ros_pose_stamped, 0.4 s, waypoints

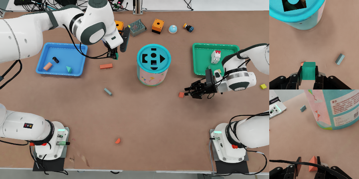R 260 -303 57, -1 85 -53, 92 -21 -34, 38. L 409 136 248, 1 -4 -100, -98 19 -1, 29. Camera -98 3 1024, 36 2 -93, 1 -100 -2
right_pose: {position: {x: 0.2600, y: -0.3034, z: 0.0569}, orientation: {x: -0.730, y: -0.484, z: -0.263, w: 0.404}}
right_gripper: {position: 0.0382}
left_pose: {position: {x: 0.4094, y: 0.1359, z: 0.2478}, orientation: {x: 0.637, y: -0.770, z: 0.017, w: 0.010}}
left_gripper: {position: 0.0292}

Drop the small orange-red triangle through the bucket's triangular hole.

right_pose: {position: {x: 0.2635, y: -0.2978, z: 0.0324}, orientation: {x: -0.727, y: -0.493, z: -0.253, w: 0.406}}
right_gripper: {position: 0.0386}
left_pose: {position: {x: 0.4071, y: 0.0646, z: 0.2623}, orientation: {x: 0.663, y: -0.748, z: 0.008, w: 0.002}}
left_gripper: {position: 0.0000}
